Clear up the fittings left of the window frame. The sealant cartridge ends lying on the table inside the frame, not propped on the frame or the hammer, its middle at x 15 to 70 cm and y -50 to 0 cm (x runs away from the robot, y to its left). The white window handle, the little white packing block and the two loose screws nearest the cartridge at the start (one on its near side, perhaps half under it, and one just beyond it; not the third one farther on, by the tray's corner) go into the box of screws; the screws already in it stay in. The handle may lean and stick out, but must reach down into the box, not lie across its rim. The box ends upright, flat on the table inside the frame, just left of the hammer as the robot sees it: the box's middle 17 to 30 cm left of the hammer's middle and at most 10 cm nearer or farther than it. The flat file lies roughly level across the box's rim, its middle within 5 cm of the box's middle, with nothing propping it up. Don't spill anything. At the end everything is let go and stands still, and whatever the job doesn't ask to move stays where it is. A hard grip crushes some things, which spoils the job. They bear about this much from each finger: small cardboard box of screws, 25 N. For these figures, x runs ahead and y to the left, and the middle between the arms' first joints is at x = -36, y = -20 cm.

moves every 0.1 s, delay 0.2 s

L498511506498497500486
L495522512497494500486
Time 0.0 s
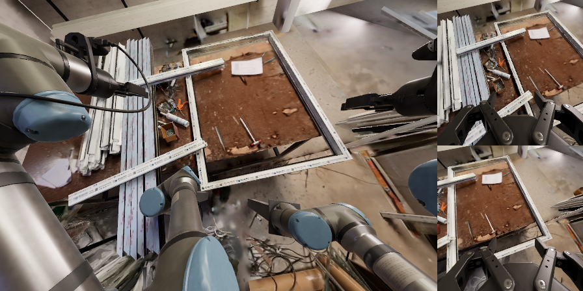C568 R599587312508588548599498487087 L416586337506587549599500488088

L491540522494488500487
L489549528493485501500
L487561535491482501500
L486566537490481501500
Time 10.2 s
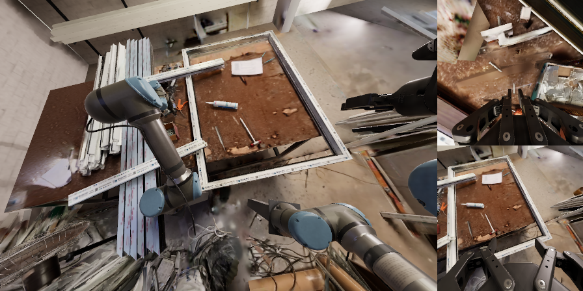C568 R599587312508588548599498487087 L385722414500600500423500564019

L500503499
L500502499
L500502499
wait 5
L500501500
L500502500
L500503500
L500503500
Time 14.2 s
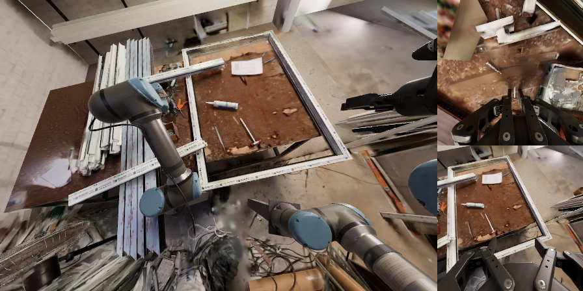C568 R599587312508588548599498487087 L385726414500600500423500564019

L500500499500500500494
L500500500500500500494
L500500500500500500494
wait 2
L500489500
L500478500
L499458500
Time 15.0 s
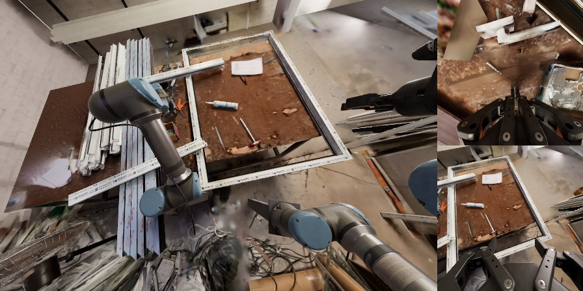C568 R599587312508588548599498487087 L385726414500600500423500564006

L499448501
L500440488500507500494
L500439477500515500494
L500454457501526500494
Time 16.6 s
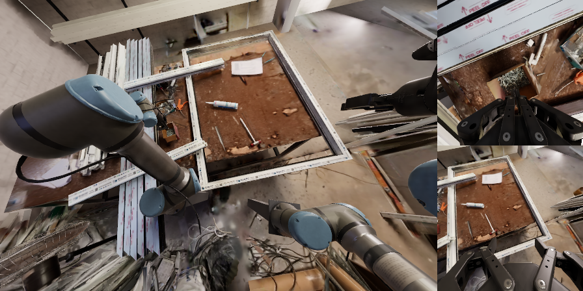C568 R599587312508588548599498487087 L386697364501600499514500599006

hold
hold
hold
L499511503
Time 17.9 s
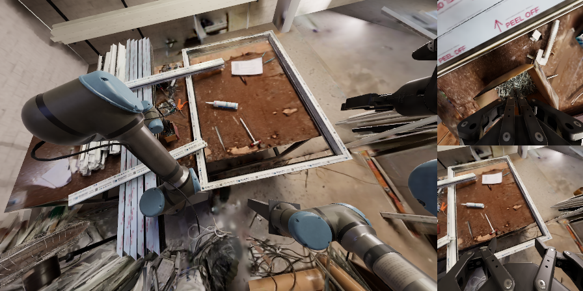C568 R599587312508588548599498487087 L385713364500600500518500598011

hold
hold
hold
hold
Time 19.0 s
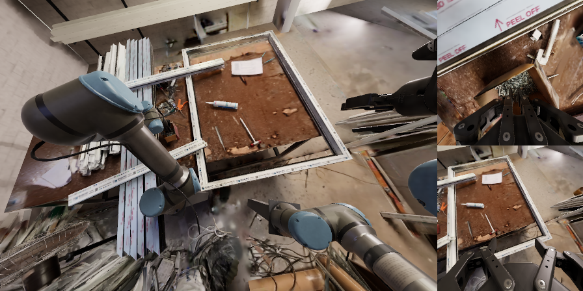C568 R599587312508588548599498487087 L385713364500600500518500598015

L499450511499509498500
L498460524497521496506
L498476531496530495506
L498494539494537494506
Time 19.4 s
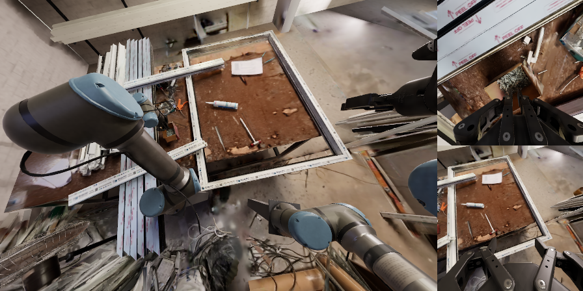C568 R599587312508588548599498487087 L385699366502600498525501597015

L498500539494538494500
L497505540493538494500
L497506539493539494500
L498510538493538494500
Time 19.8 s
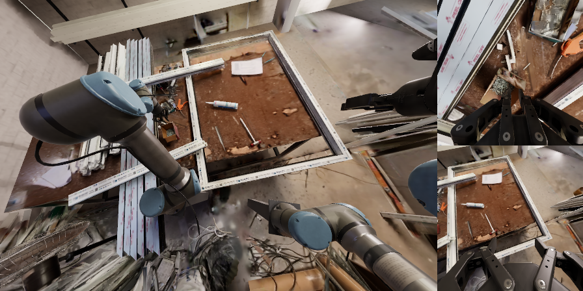C568 R599587312508588548599498487087 L385695379506599490565504576021

L498513537494538494500
L499526529495533494500
L499537521495529495500
L501545505497517497500
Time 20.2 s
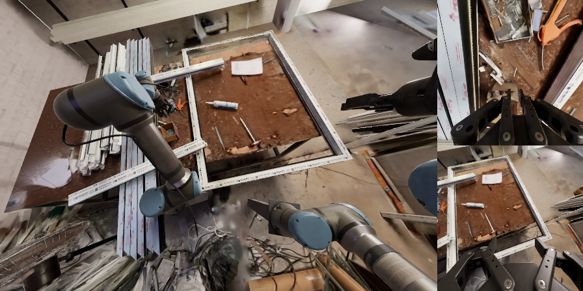C568 R599587312508588548599498487087 L384699393506598479593502537021

L501544496498507499500
L501534491
L500524494
L500511497
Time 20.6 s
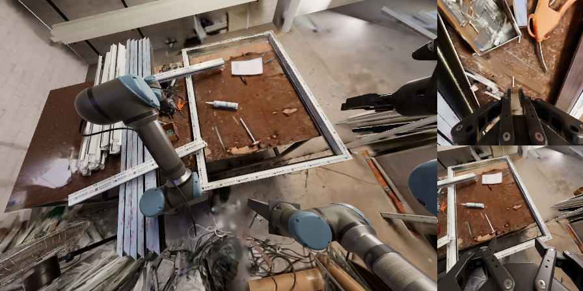C568 R599587312508588548599498487087 L384713395505597474599500517021

L500505498
L499502499
L499502499
L499502499
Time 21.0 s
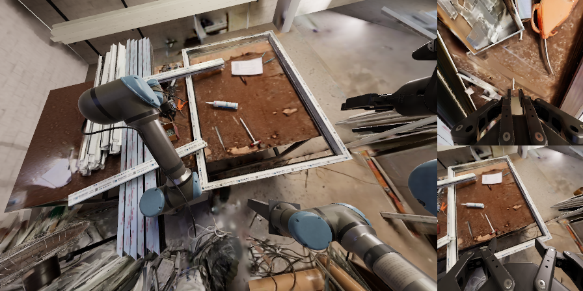C568 R599587312508588548599498487087 L384717394505596474598500518021

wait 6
L500502500
L500503500500501500500
L500503500
L500502500
L500502500
L500502500
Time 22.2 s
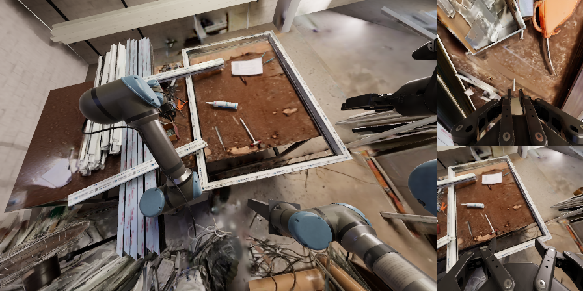C568 R599587312508588548599498487087 L384718394505596474599500517021

L500503499
L500503499
L500503499
L501502500
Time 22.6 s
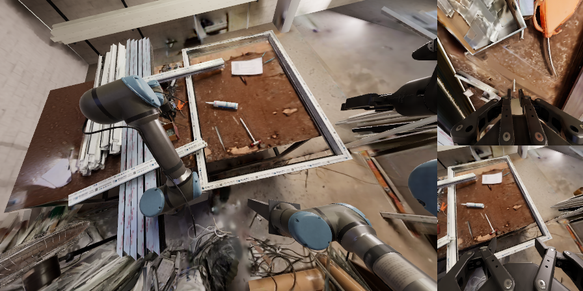C568 R599587312508588548599498487087 L384719394505596474599500517021

L501502499
L501503499
L500502499
L500502500
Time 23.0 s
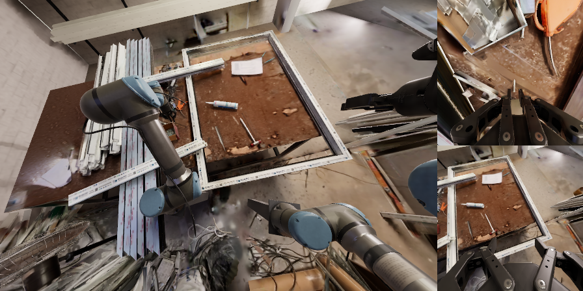C568 R599587312508588548599498487087 L384720394505596474599500517021

L500502500
L500503500
L500503499
L501503499
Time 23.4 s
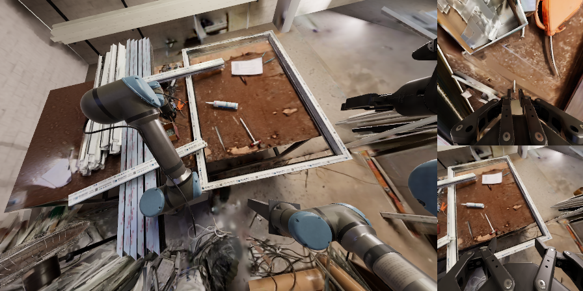C568 R599587312508588548599498487087 L384721394505596474599500517021

L501502499
L500502500
L500502500
L500502500
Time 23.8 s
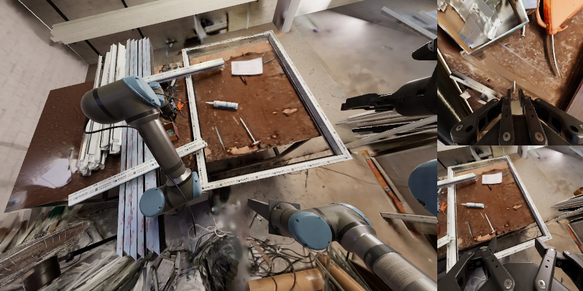C568 R599587312508588548599498487087 L384722393505596474599500517021

L500502500
L500502499
L500503499
L500503499
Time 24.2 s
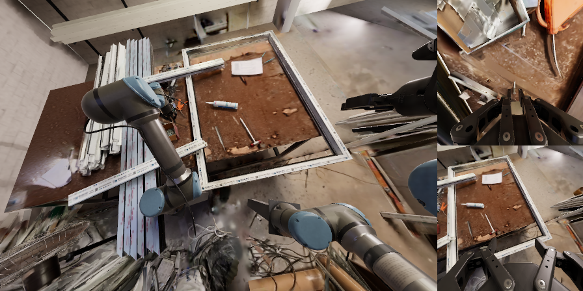C568 R599587312508588548599498487087 L384722393505596474599500517021

L500502500
L501502499
L500502499
L500503499
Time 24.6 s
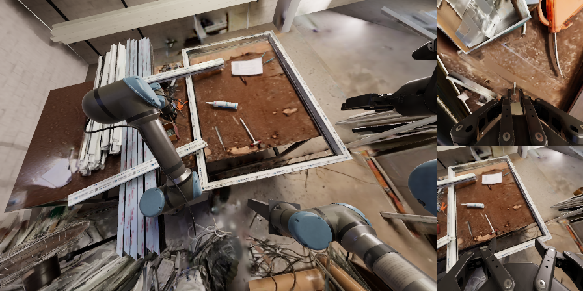C568 R599587312508588548599498487087 L384723393505596474599500517021

L500502500
L501503500
L501502499
L501502500
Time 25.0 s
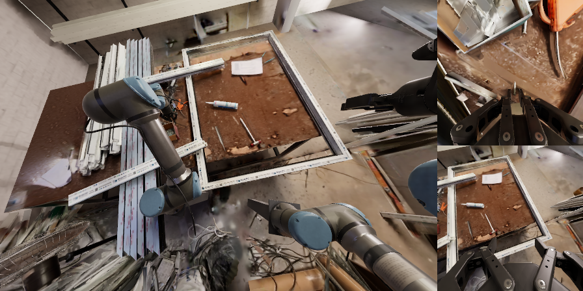C568 R599587312508588548599498487087 L384724393505596474599500517021

L500502499
L500502500
hold
hold
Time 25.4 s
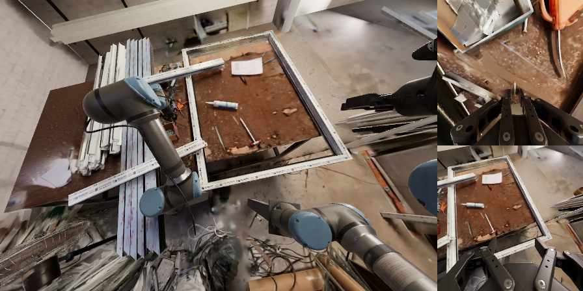C568 R599587312508588548599498487087 L384725392505596474599500517021

hold
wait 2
L500500500500501500479
L500500500500501500479
L500500501500500500480
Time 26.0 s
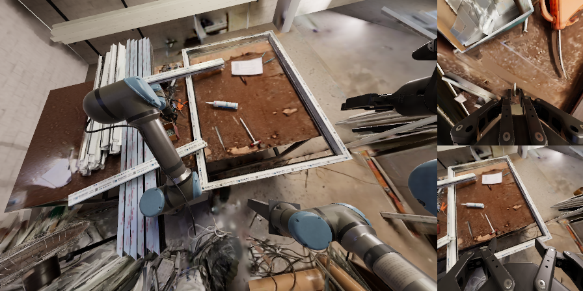C568 R599587312508588548599498487087 L384725392505596474599500517021

L501500501500500500495
L501500500500500500495
L501500500501500500495
hold
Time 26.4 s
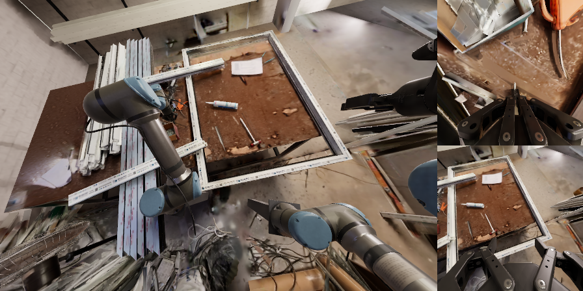C568 R599587312508588548599498487087 L384725392504596474599500517005

hold
hold
hold
L500488500
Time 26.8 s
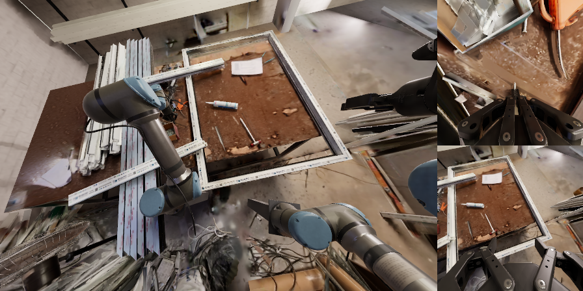C568 R599587312508588548599498487087 L384725392504597475599500516005

L500476500
L500454500
L499442500
L499436490503510499495
L499438480506520498495
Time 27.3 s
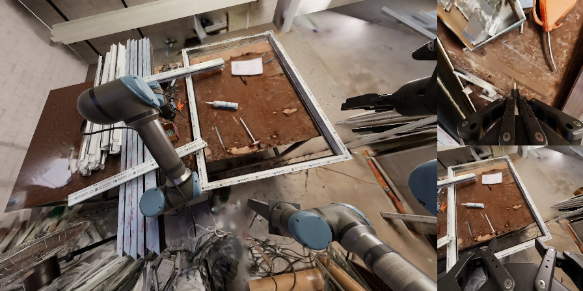C568 R599587312508588548599498487087 L385716392505596474599500517005

L500455467508531497495
L499470464510535497495
L500486460510537497495
L499489460511537497495
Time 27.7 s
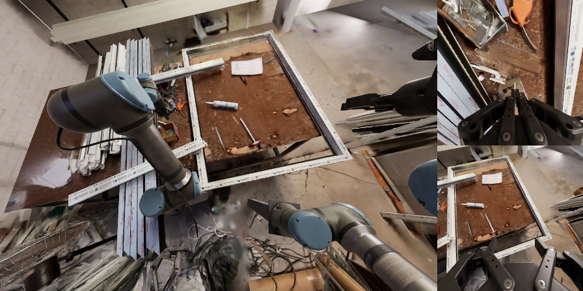C568 R599587312508588548599498487087 L385697384501598480599497490005

L500493464510533497495
L500494467509531497495
L500499475507524498495
L500503478506521499495
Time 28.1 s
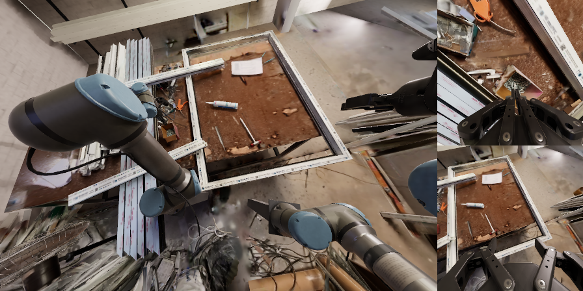C568 R599587312508588548599498487087 L385693370499600493585497447005

L500510489504511499495
L500513495502505500495
L499510501
L499504500
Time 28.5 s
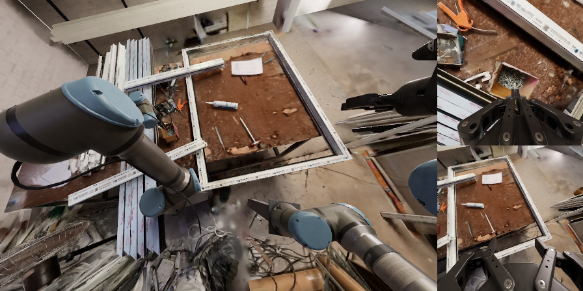C568 R599587312508588548599498487087 L385695363500600500570500429005

hold
hold
L500512501
L500525501
L501538500
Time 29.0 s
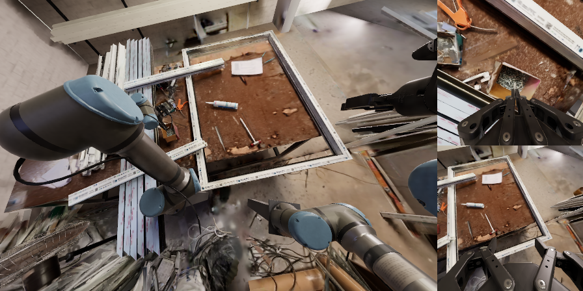C568 R599587312508588548599498487087 L385697363500600500571500429005

L502540500
L501532500
L501521501
L500508500500500500514
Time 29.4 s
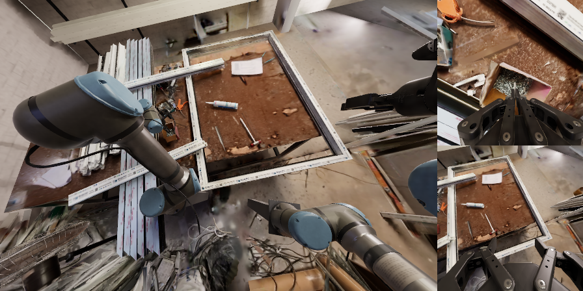C568 R599587312508588548599498487087 L385710363500600500571500429005

L500503500500500500510
L500499500500500500510
hold
hold
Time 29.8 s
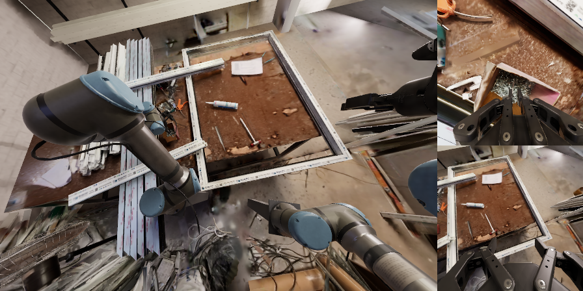C568 R599587312508588548599498487087 L385714363500600500571500429015

hold
hold
hold
hold
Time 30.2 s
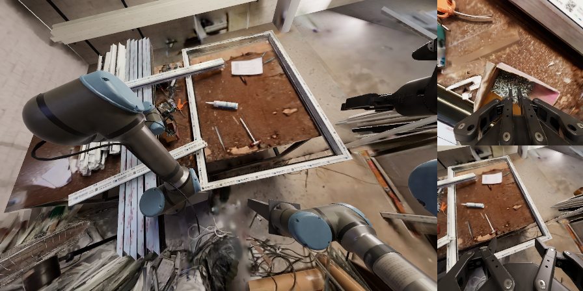C568 R599587312508588548599498487087 L385713363500600500571500429015

hold
L500489500
L500477500
L493461506500504502519
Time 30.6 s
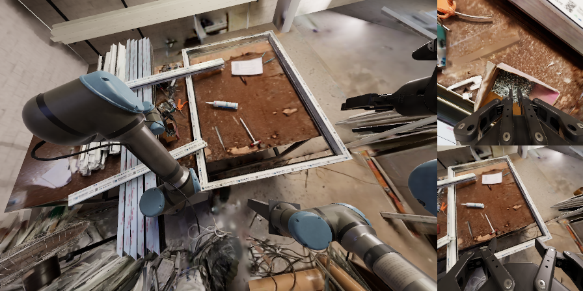C568 R599587312508588548599498487087 L385713363500600500571500429015

L486455512500507503519
L468462527499517508518
L455475538499524512505
L445495545499529514500
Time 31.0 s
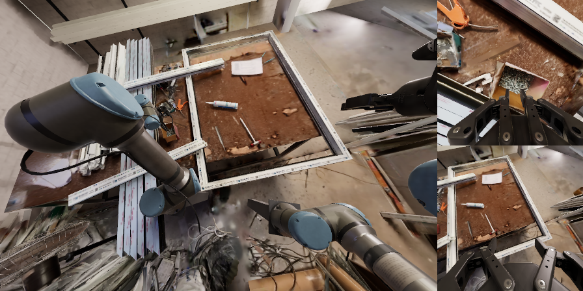C568 R599587312508588548599498487087 L381700366497600500566502425031

L445507544499529513500
L456531532499520509500
L466548520499512506500
L482553506500503502500
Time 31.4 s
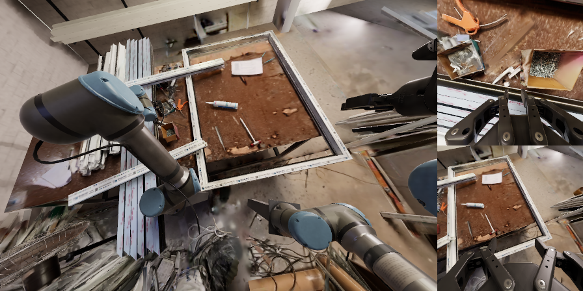C568 R599587312508588548599498487087 L363698382481598503536510407034

L487544503
L494529500
L496521500
L498509500
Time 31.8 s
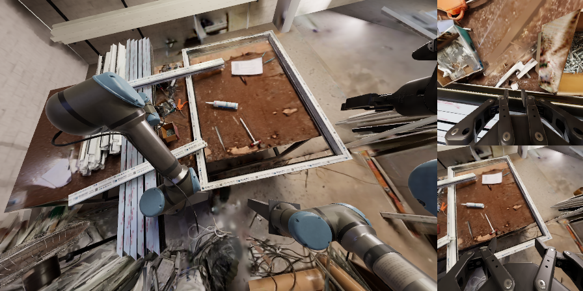C568 R599587312508588548599498487087 L356714385478597504530511405034

L499505500
hold
hold
L500502499
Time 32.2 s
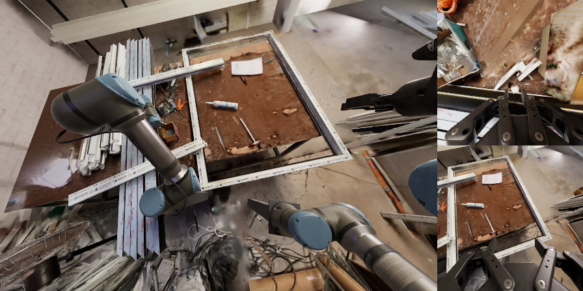C568 R599587312508588548599498487087 L355717385478597504530511405034

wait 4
L500501500
L500502500
L500503500
L499503500
L499502500
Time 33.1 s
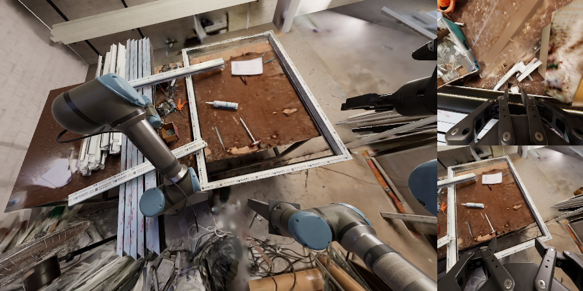C568 R599587312508588548599498487087 L355718385478598504530510405034

L499502500
L499502500
L499502500
L499502501
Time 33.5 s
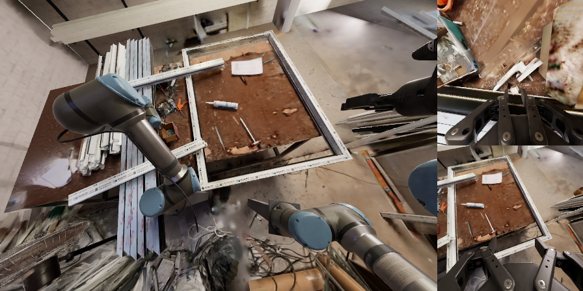C568 R599587312508588548599498487087 L355719385478598504530510405034

L500502501
L499503501
L499502500
L499503500
